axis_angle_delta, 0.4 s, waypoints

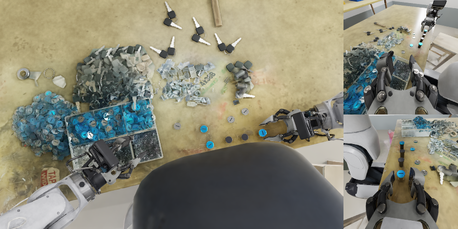R 239 -255 37, -6 97 -25, 100 6 0, 38. L 253 108 134, 46 -85 -25, -88 -48 1, 38. Camera 187 30 920, 17 -3 -99, -18 -98 0

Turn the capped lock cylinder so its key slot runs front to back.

right position: 0.0 0.0 0.0; rotation: -0.13 0.92 0.38 0.1; gripper: 3.8
left position: 0.3 1.1 0.2; rotation: 0.07 -0.82 0.57 0.2; gripper: 3.8
